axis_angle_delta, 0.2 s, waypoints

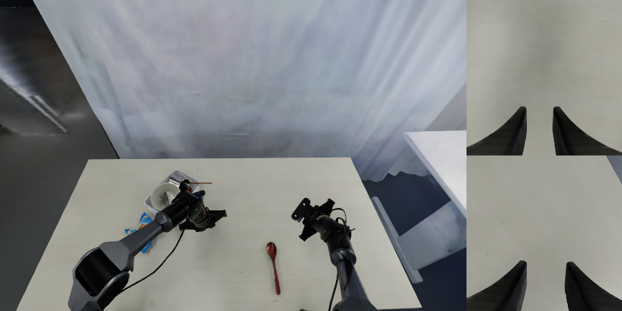R 323 -349 176, 62 -5 -78, 59 -63 51, 30. L 306 25 137, 16 -15 -98, 23 -96 18, 19. Camera -68 -34 955, 66 -4 -75, -3 -100 3

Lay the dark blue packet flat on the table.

right position: 0.0 0.0 0.0; rotation: 0.47 0.80 0.37 0.1; gripper: 3.0
left position: 1.7 3.9 0.7; rotation: 0.76 -0.32 0.57 7.0; gripper: 2.0
